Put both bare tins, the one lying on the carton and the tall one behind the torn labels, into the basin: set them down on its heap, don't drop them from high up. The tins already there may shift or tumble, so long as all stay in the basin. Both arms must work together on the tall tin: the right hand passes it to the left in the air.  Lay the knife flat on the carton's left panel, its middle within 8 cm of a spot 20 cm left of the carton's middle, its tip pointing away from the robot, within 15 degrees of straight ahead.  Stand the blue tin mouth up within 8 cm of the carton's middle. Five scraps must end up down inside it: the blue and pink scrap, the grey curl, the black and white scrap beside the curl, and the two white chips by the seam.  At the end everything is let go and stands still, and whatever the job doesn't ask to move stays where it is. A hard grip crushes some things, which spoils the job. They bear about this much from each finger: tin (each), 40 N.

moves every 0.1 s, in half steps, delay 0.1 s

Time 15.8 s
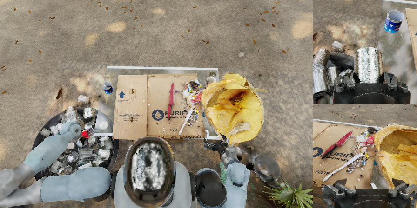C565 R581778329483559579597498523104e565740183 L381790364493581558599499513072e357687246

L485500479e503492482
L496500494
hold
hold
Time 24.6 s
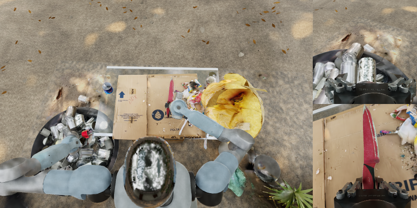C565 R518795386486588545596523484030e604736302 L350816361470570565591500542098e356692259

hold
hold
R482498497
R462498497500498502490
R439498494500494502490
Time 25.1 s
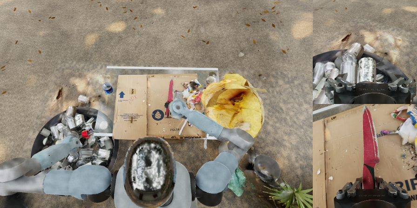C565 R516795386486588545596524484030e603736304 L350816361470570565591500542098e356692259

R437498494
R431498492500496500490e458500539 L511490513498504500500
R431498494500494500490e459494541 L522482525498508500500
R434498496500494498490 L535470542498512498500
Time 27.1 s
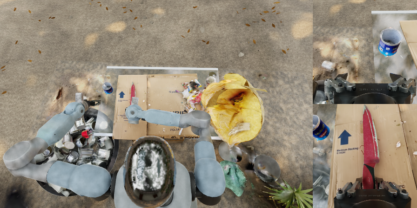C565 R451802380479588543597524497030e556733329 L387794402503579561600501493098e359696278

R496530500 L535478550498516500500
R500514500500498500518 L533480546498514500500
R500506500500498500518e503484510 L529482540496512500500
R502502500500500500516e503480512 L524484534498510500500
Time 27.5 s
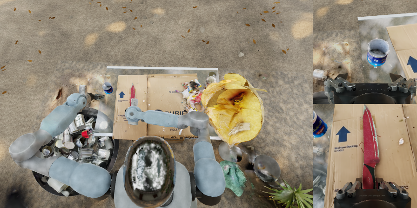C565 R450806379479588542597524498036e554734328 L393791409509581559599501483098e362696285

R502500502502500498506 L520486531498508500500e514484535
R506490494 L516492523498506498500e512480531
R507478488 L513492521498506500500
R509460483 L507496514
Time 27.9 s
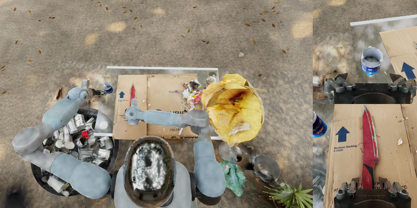C565 R451804379480588543597523498046e555731330 L397789415513581557597500478098e364694291

R511454483e519466515 L507498510
R505466488e515464515 L502500504
R509472491 L504500502498502500500e505482512
R511476491 L504500502e507478514
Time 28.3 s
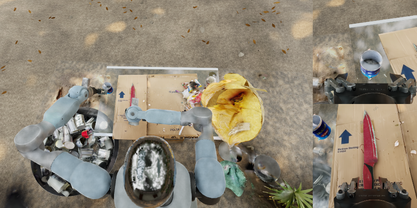C565 R452797376479588543597524498047e558726332 L398788417513581556597501477098e365693293

R510474493 L502498504
R506476494e511464513 L500500504
R506486496e509462515
R506488500 L502502502500502498500
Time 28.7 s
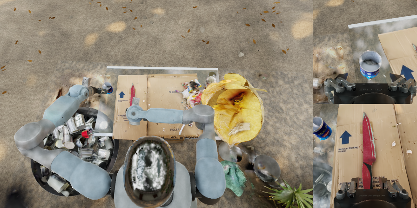C565 R454792375479588543597524498047e560722333 L399788417513582556597501476098e366690295

R506492496 L504502502e505482510
R506492496 L502500502e507480512
R506490498e507466512 L502498502
R506490498e505460514
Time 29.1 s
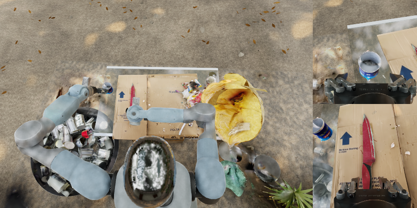C565 R455791374479588542597524498047e561719335 L399787418514581556597500475098e367688296

R506494502 L504502504498502500500
R504502500 L504500506
L504500504e507486512
Re500486504 Le505486508
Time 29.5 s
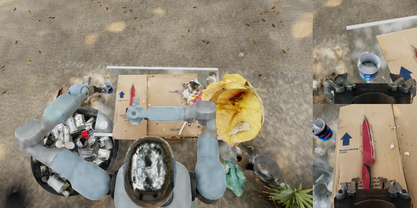C565 R455790374479588543597524498047e561715336 L400787419514582556597500475098e367688297

Re500486504
hold
hold
hold
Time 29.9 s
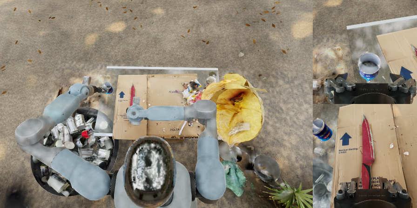C565 R455790374479588543597524498047e561714336 L400787419514582556597500475098e368686298

hold
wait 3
L503514510
L505528520500502500500
L508546526
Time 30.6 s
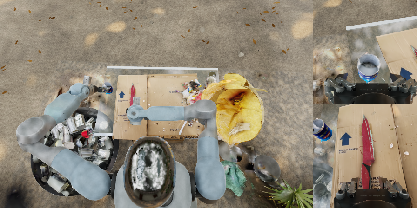C565 R456790374479588543597524498047e561714336 L401788420515582556597500474098e369687300

L504556530
L504556530
L502554528e535516546
L499540522e531510538
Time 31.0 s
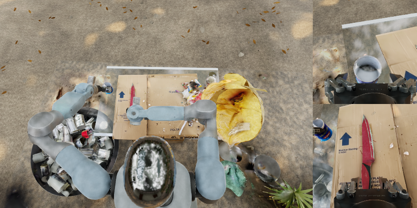C565 R455790374479588543597524498047e561714336 L403798426516582556596500473098e374690308

L497530516
L495516508498500500460
L496508500498500500460
L496504498500500500460
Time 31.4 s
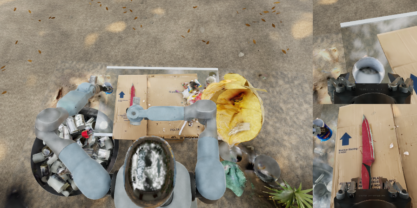C565 R455790374479588543597524498047e561714336 L404802430516582555596500473081e378692313

L498504496500500500460
L498504496500500500460
L498504496498500500460
L498504496498500500460
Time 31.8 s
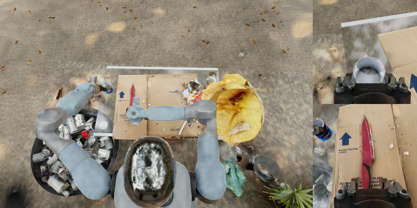C565 R455790374479588543597524498047e561714336 L403802430516582555596499473067e378692313

L500504498
L500488498
L500470496
L508446497e491462489
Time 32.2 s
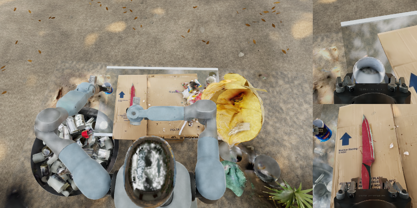C565 R455790374479588543597524498047e561714336 L403802429516583554596499473067e378691312

L514432501e491456489
L518440501
L514454499
L510474499
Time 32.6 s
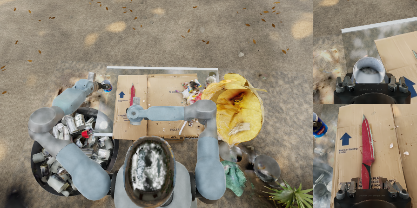C565 R455790374479588543597524498047e561714336 L405792428516583554596499473067e376685310

L506486504
L502494504
L500494504
L502494504
L502494504
L500496504
L500496502
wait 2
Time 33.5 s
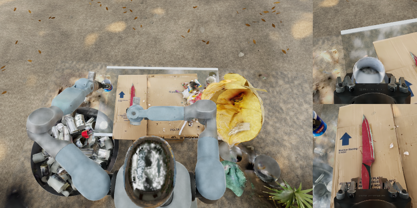C565 R455790374479588543597524498047e561714336 L406789428516582555596499473067e376684309

hold
hold
R518498507500498500540 L518498493500502500490
R537496514500498500540 L535496486500504500490
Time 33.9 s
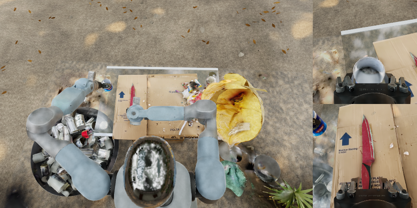C565 R456790374479588543597524499056e563713336 L407789427516582555596500473067e375684309

R558494522500498498534 L557492478502508500490
R562492522500496496515 L565492476502508500490
R568490526502496496505 L570492473500510500490e504480504
R566490526502494498500 L572492473500510500490e509478507
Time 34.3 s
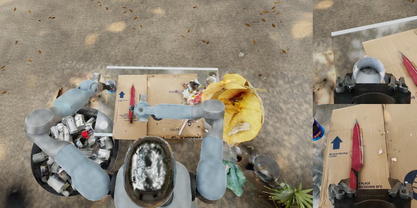C565 R467789379480588542598522500089e571711335 L416788424518582554595500469067e375682308

R566492524502494498500 L568494471500510500490
R568494524502496496500 L568500469498510500490
R568494524502496496500 L568500469498510500490
R568492526500496496500 L570498471500510500490
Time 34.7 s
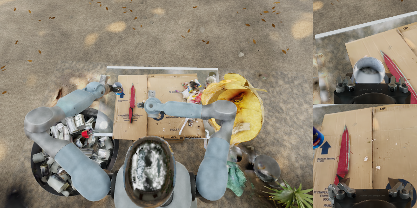C565 R480788384480588542598520504090e583708331 L430787418521582553593500463067e376680309

R570492525500496496500 L570498471500510500490
R568492526502496498500 L570498471500510500490
R570494525502496498500 L570498473500510500490e517484517
R570494525502494496500 L570498473500510500490e519484519
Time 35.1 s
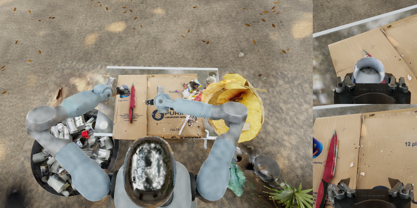C565 R496786389481589542598518507090e594704326 L445786413525582551590499457067e378679312

R568492526502494496500e544502471 L566502472500510500490
R570492527e542504469 L566504470500508500490
R568494528500498498500 L568504469500508500490
R570492527502496496500 L572504469500510500490
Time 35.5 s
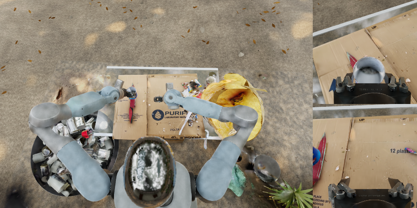C565 R507785394481589542598516511090e601703321 L456786408527582550588500452067e381677315

R570490529502496496500 L568504469500510500490
R572494527502496496500 L568504469500510500490
R572494529 L568506469500510500490
R574494527500498496500 L568508469498510500490
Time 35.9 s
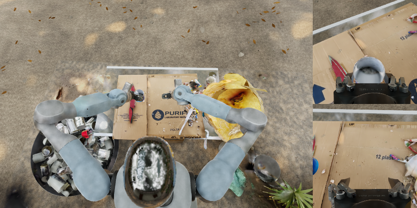C565 R522784399481589542598513515090e609700316 L471787402531582549584500446067e386677319

R574494527502496496500 L568510469498508500490
R572492529502496496500 L566510472500508500490
R574496527500498496500e519464485 L568512469500510500490
R572492529502498496500e515458487 L566514472500510500490
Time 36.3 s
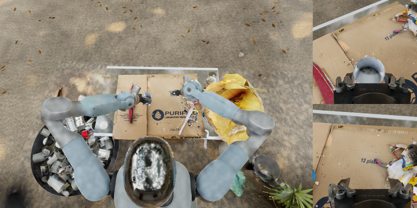C565 R534783404482589541598512518090e613698311 L482788397533582547581500442067e391678324

R578492529502496494500 L568512471500510500490
R576494527502496494500 L566514470500508500490
R574494527 L562524474500506500490
R574494527500498496500e504444496 L556538474498506500490
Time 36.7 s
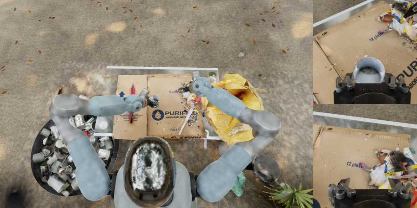C565 R548781409483589542597509521090e616691309 L495790392536582545578501437067e398680329

R576492529502496496500e498436500 L541546483
R580490531502496494500 L528548492
R578494527502498494500 L512538497
R578494529502498494500 L504532498
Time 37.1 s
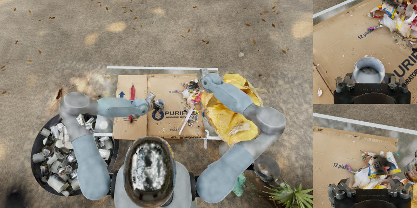C565 R563780415484589542597506525090e616681308 L504799389537582543576500435067e404685333

R576494527500496496500e492464503 L496518502500500500520
R578492529500498496500e490466505 L498510500500500500520
R576492529502498494500 L496504498500500500518
R574494527502498494500 L496504498500500500507
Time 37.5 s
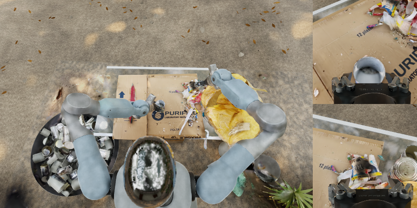C565 R576779420484590541596504528090e614676309 L504800389538582544576500435085e405686333

R566494524502498496500 L491490491
R562494522502498496500e485478511 L487476483
R551496519e481474515 L483458481
R549494517500498496500 L483446479
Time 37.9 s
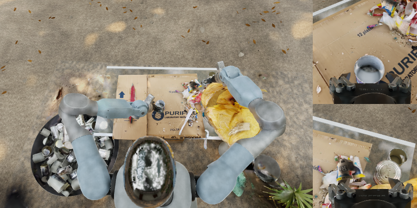C565 R586778424485590542595502530090e613674310 L502797387537582544576500435086e403685332

R531496510 L491462487
R523498509 L497464492500500500460
R514500505e481478513 L495464492500500502460
R518502505e477472516 L496456496502500500460e481488487
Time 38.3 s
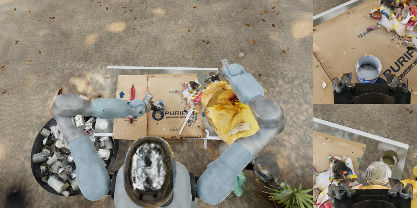C565 R591777426485590542595502531090e611672312 L500790385537582543576500435068e399680329

R516500503 L500474496500500500468e485498491
R514500501 L500482498500500500480
R508500501 L502482498500500500489
R508500503500498498500e481480511 L500480498
